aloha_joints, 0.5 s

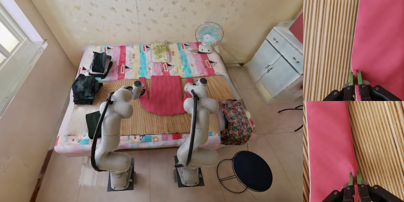R joints -8 51 -10 -88 22 155 -20, 742 -508 27, 30 -5 -95, -19 -98 -1, 9. L joints -9 47 -4 -92 21 154 -40, 741 134 29, 29 6 -96, 22 -98 1, 10. Camera -178 7 1268, 56 -1 -83, -5 -100 -2
[-0.149, 0.827, -0.066, -1.609, 0.370, 2.684, -0.699, 0.11, -0.140, 0.890, -0.183, -1.533, 0.390, 2.702, -0.350, 0.11]

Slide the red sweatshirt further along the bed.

[-0.253, 1.103, 0.101, -1.209, 0.432, 2.785, -0.797, 0.00, -0.178, 1.175, -0.112, -1.130, 0.405, 2.881, -0.332, 0.00]
